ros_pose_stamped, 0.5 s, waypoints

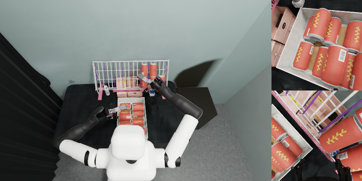R 590 -109 276, 42 21 -88, 75 -62 21, 72. L 410 155 151, 40 -28 -87, -89 -34 -30, 72. Camera -101 -23 1324, 54 0 -84, 1 -100 0
right_pose: {position: {x: 0.5901, y: -0.1087, z: 0.2761}, orientation: {x: -0.868, y: -0.434, z: -0.243, w: 0.001}}
right_gripper: {position: 0.0717}
left_pose: {position: {x: 0.4096, y: 0.1547, z: 0.1511}, orientation: {x: -0.779, y: 0.574, z: -0.252, w: 0.008}}
left_gripper: {position: 0.0724}

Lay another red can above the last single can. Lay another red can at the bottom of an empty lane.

right_pose: {position: {x: 0.5205, y: -0.0609, z: 0.1817}, orientation: {x: -0.757, y: -0.649, z: -0.069, w: -0.002}}
right_gripper: {position: 0.0724}
left_pose: {position: {x: 0.3376, y: 0.0964, z: 0.1484}, orientation: {x: -0.747, y: 0.660, z: -0.072, w: 0.000}}
